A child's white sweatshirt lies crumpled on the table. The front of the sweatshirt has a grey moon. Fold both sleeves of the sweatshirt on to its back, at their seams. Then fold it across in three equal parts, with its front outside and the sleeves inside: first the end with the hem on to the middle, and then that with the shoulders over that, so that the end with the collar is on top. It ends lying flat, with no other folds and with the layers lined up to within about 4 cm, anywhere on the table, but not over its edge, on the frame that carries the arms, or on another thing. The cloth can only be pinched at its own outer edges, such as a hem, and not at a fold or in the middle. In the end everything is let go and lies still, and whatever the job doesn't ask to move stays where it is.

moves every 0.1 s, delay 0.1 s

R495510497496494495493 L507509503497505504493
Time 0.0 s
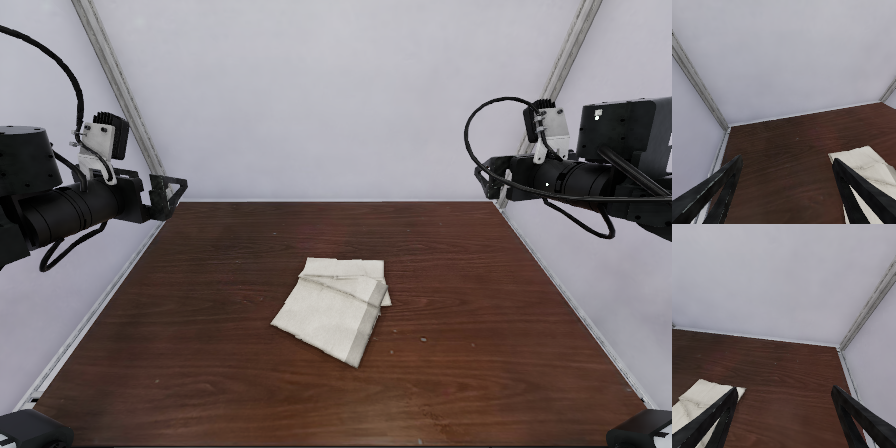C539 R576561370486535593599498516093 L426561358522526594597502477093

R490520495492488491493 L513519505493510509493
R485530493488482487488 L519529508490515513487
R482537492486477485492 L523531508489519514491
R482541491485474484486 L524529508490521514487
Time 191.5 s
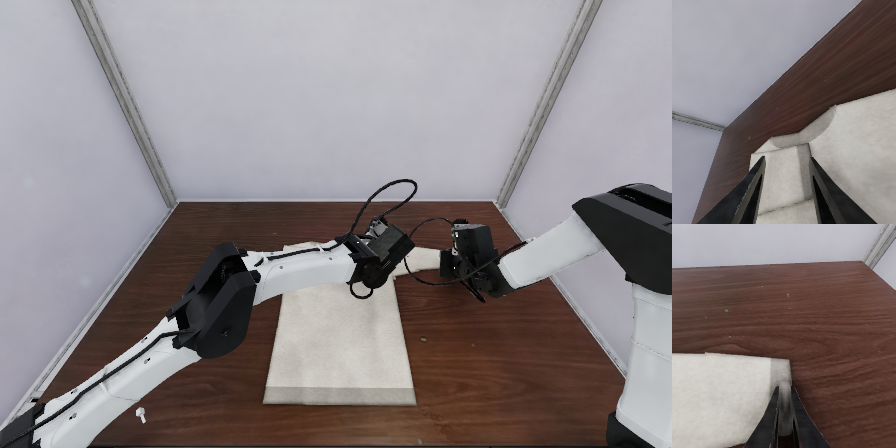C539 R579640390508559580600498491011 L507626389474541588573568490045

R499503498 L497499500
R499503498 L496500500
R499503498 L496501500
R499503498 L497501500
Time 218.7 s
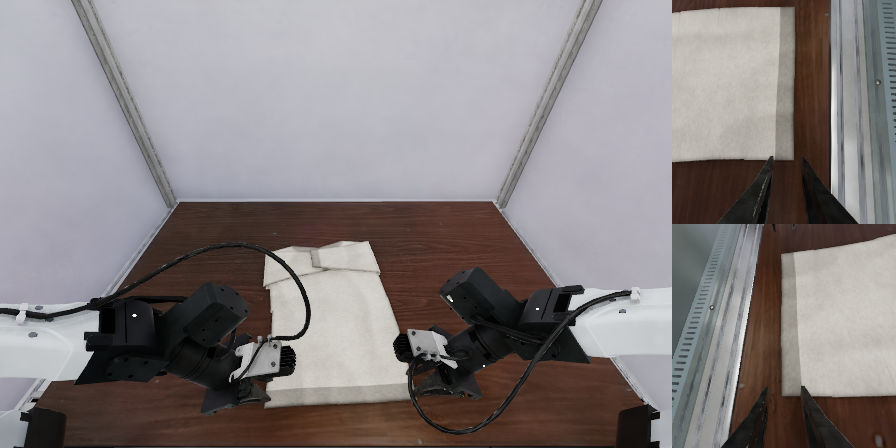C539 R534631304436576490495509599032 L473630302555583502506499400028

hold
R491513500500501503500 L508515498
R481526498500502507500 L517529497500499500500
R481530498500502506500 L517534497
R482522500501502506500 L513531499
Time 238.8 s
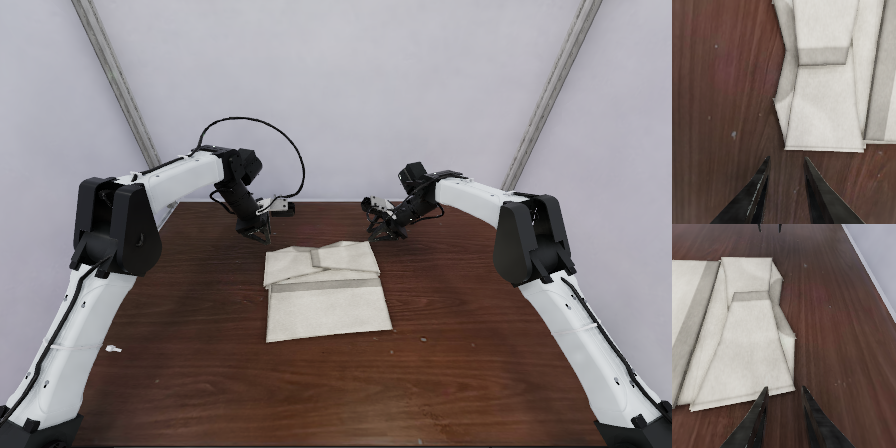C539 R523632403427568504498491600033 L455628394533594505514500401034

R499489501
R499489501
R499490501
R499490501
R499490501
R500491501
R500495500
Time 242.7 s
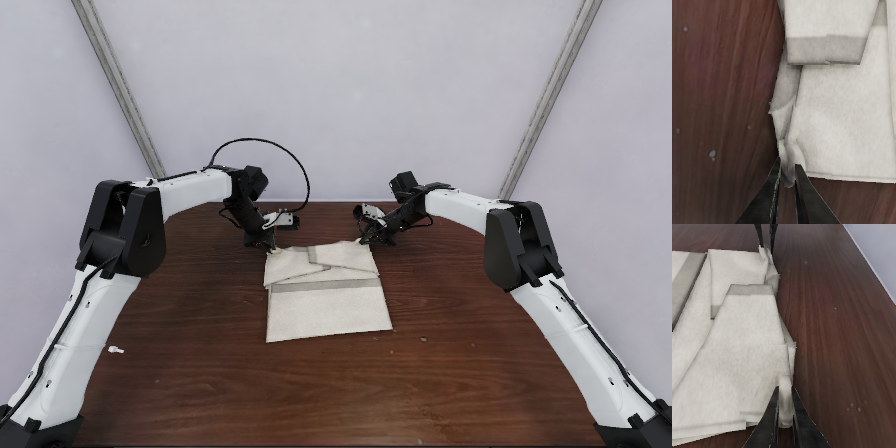C539 R518639404425566506498489599012 L458640395533594505515500401013

R502506498499500499490 L500499499500500501487
R502506498
R501506498
R501506498
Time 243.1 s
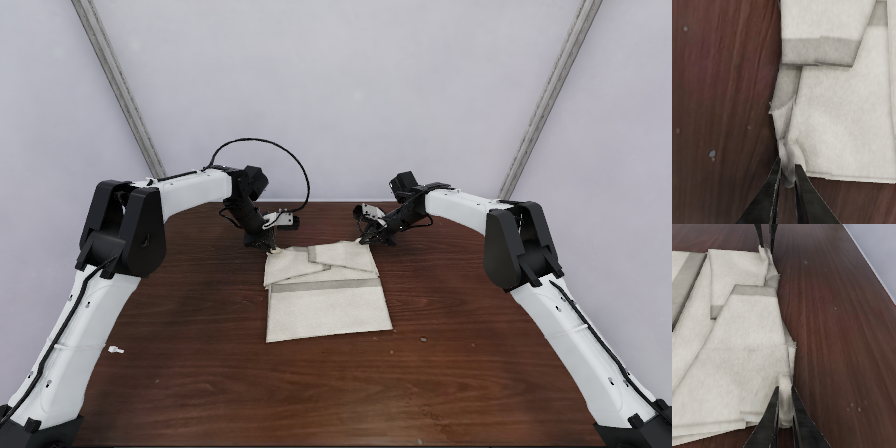C539 R518639404425566506498489599011 L458640395533594505515500401013

R501505498
R502505498
R501505498
R501505498
R501505498
R502505499
R502505498
R501504498
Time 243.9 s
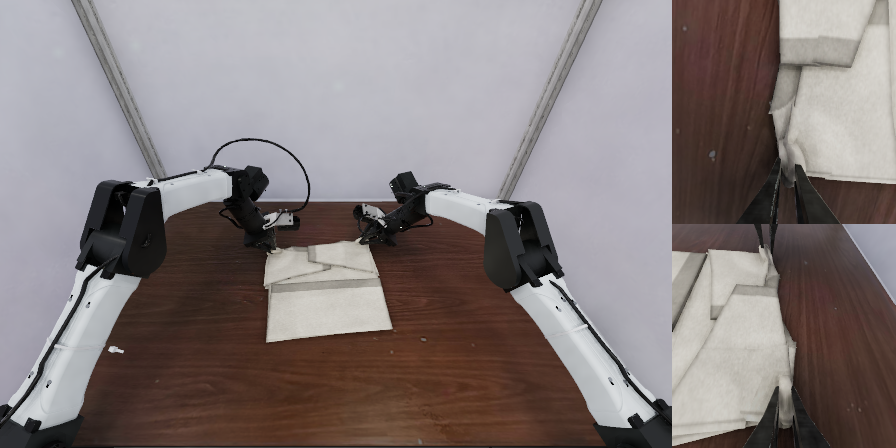C539 R518639404425566506498489599011 L458640395533594505515501401013

R501504498
R502504498
R502504498
R503490496501498498490 L499485497503500500490
R505476494504495498490 L498470495505500501490
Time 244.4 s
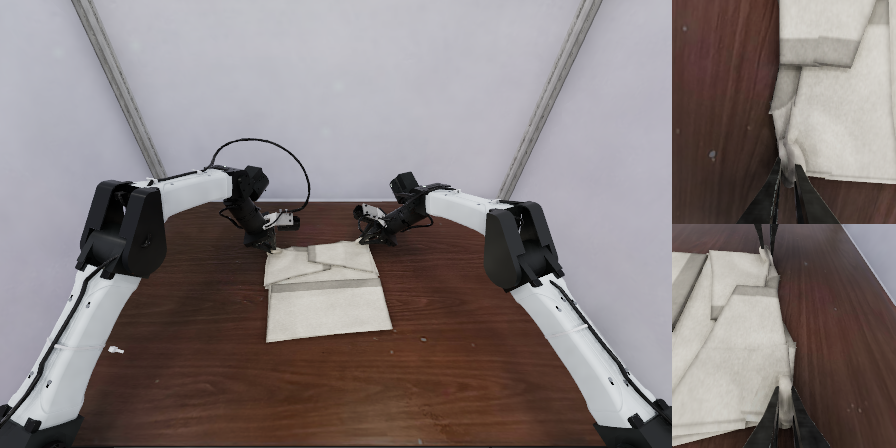C539 R518639404424565506498489599011 L458640395533594506515501401012

R506462490506493498490 L498456490508500502490
R507448486508491498490 L498443489510500501490
R508434476507490498490 L498434486514499501490
R508420471508489499490 L498430483516498500490
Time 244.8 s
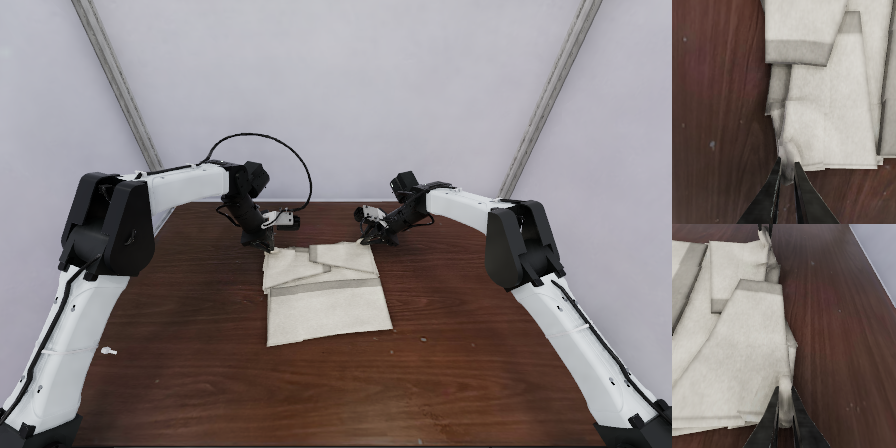C539 R519638402427568504492486599011 L458632389530595507513503401012

R506410466513491502490 L498437477518497500490
R502401465519493506490 L501442475521497500490
R501404461523495508490 L503452472523497500490
R496407467528496510490 L505458473524497500490
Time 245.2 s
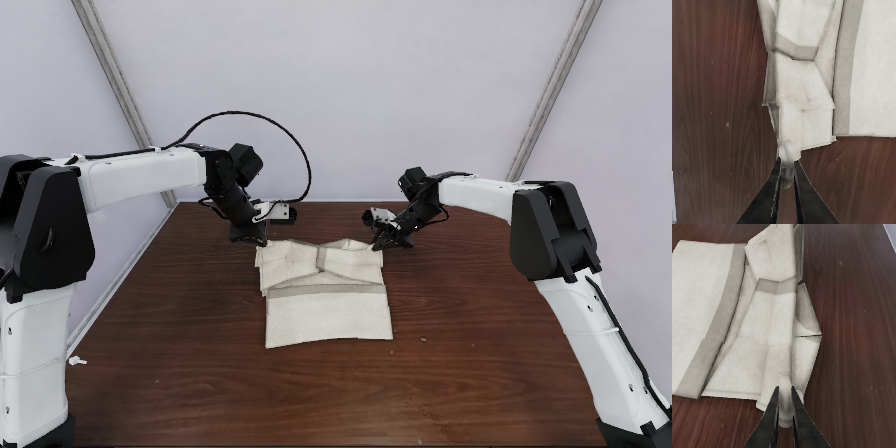C539 R526630388432573497485489598011 L458616377526595518512515402012

R492419471531497511490 L506466474525496499490
R492431472531497512490 L506471476525495498490
R492443474530498512490 L506481477524495498490
R492448477530499512490 L507486478524495498490
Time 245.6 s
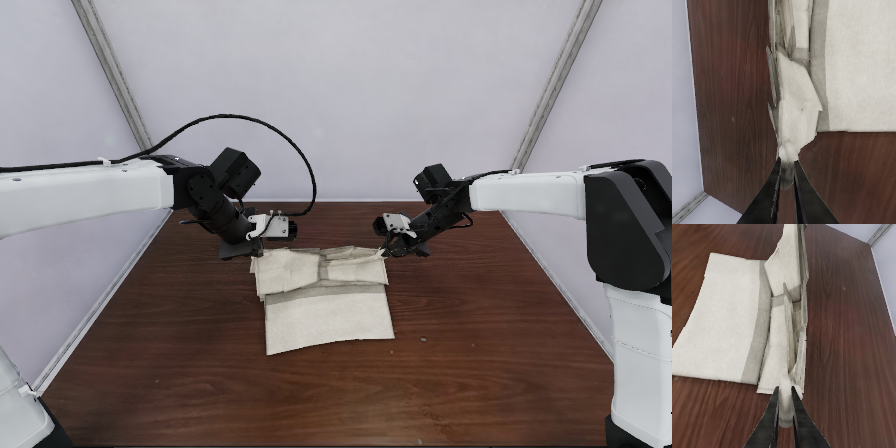C539 R529620372431572506482475595011 L461609361523591533509532406012

R491456480530499512490 L507494481523494497490
R491461481529499512490 L507501483523494497490
R490468484528499513490 L506507486522494496490
R490474486527500513490 L506511488521494496490
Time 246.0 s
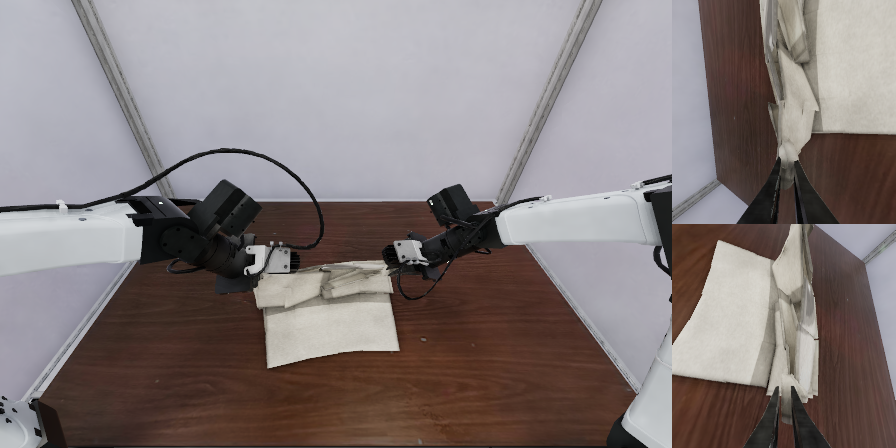C539 R531622358429569515480460590011 L463611347522586547506547412012

R489479489526500513490 L507516489520493496490
R488481491526500513490 L508518490519493495490
R486470503523500513490 L508506501516493493490
R484458513520501513490 L507493511513493491490
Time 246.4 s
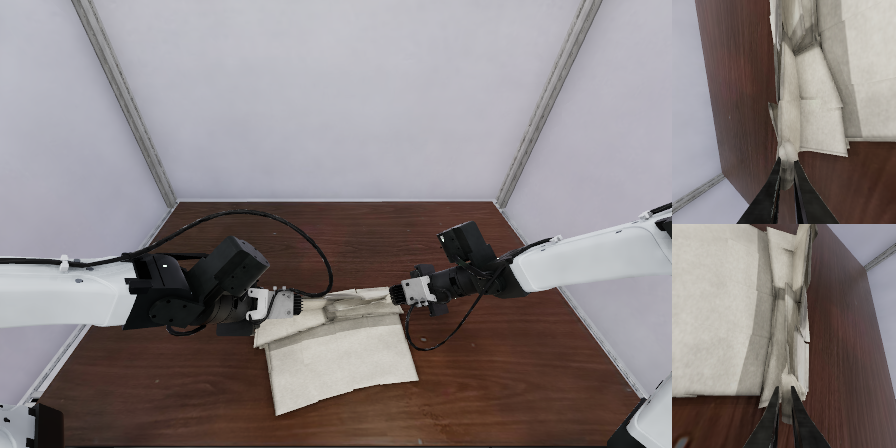C539 R533631348428566522480449584011 L464622337519581556502556418012

R486455518515501512490 L508483519511493490490
R486456516512500511490 L506483518509494491490
R486457513511499511490 L504486515507495493490
R487458512510499510490 L503488513506496494490
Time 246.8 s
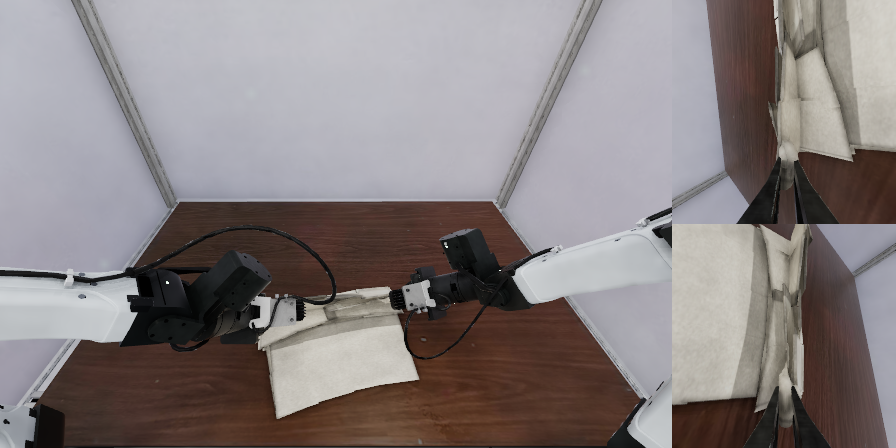C539 R532630349427563528482443580011 L465622337520577561506561421012

R488461511509499510490 L503489512505497495490
R489468508507499508490 L502492509504498496490
R491480505504498506490 L500494507503498497490
R494490503502498503490 L500497503
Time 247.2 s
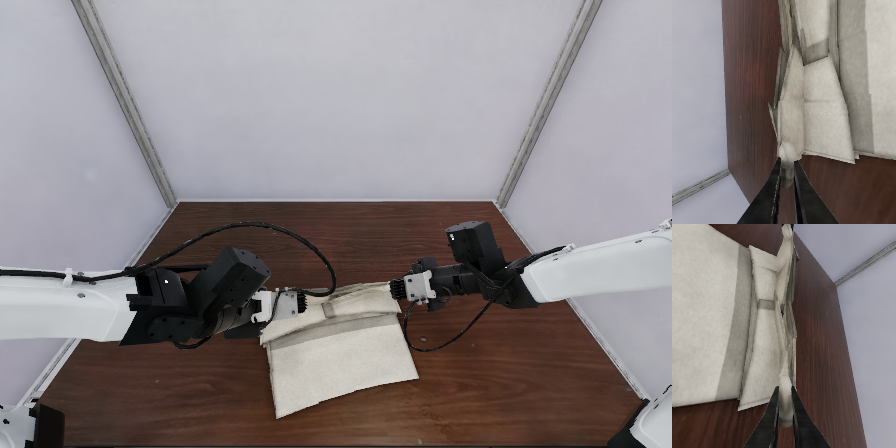C539 R530623351423555533487437576011 L466620340521573565510564424012

R496494502
R498497502
hold
R500502500
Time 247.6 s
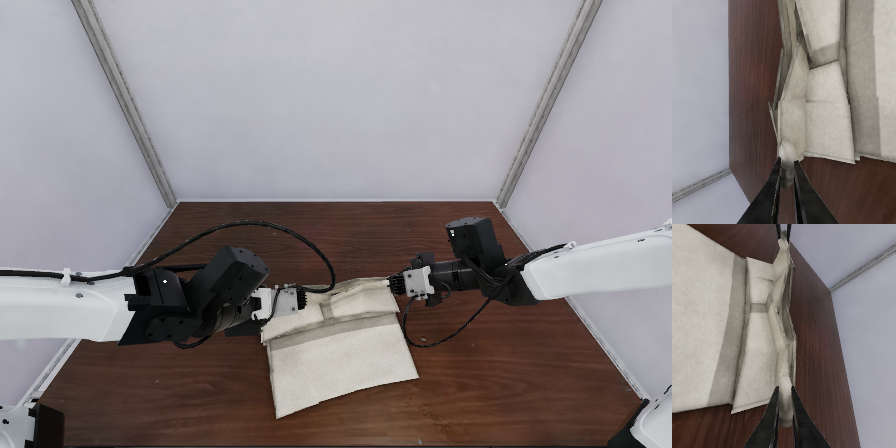C539 R529620352421553532487435575011 L466619341521572566512565425012

R501503499
R501504499
R501503500
R501503499
R501503500
R501503500
R501503499
R502500512493501498490 L500498513493502499490
R504496524486502498490 L500494527486503498490
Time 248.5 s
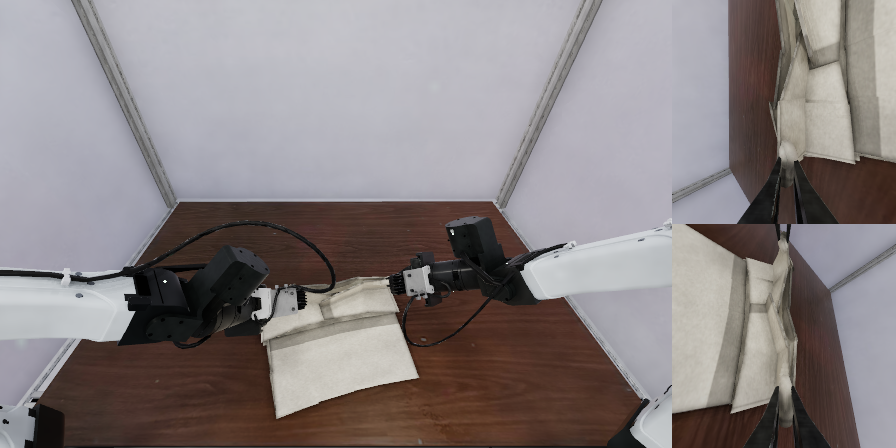C539 R529620352421553532487435575011 L466619341521572566512565425012

R505493535481503498490 L501490540481504497490
R509496536477503497490 L508487544478507496490
R512506529473504496490 L511494539477511497490
R512513524470504496490 L510501535475514498490
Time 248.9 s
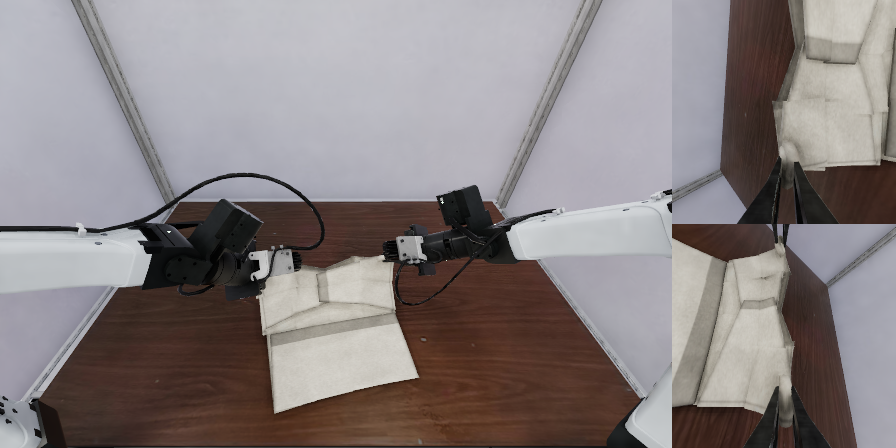C539 R527613365422556529489443581011 L463614356523579557519554418012

R512515523470504497490 L509504534475514499490
R513514524471505497490 L508504534476514499490
R512512524473504498490 L507503531478513499490
R511509523475504499490 L507502527479512499490
